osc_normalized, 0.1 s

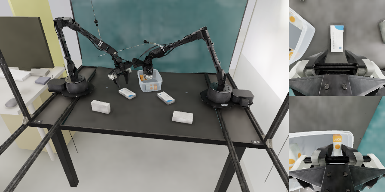R 215 22 37, 29 24 -93, 90 27 35, 23. L 39 149 60, -21 -26 -94, -78 63 0, 62. Camera -985 -125 665, 83 11 -55, 13 -99 0

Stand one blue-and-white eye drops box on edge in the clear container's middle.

[0.006, -0.017, 0.003, 0.000, 0.000, 0.000, 1.00, 0.000, 0.000, 0.000, 0.000, 0.000, 0.000, -1.00]
